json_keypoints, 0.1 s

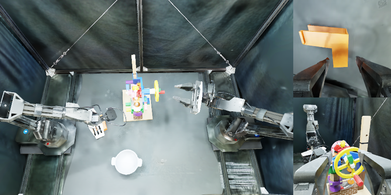R 119 -158 310, 20 96 21, 98 -21 3, 44. L 26 237 69, 5 2 -100, -90 -43 -6, 47. Camera -251 -6 1043, 43 -2 -90, -2 -100 2
{"right": {"points": [95.0, -272.9, 284.5, 87.4, -151.5, 309.4, 150.0, -164.8, 311.0]}, "left": {"points": [19.7, 235.3, 188.5, -3.9, 223.3, 66.8, 56.3, 251.7, 70.6]}}

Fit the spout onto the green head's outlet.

{"right": {"points": [95.2, -273.4, 286.6, 87.6, -151.9, 311.7, 150.8, -165.5, 313.1]}, "left": {"points": [20.0, 238.0, 186.1, -3.1, 227.1, 64.0, 58.1, 255.5, 68.7]}}
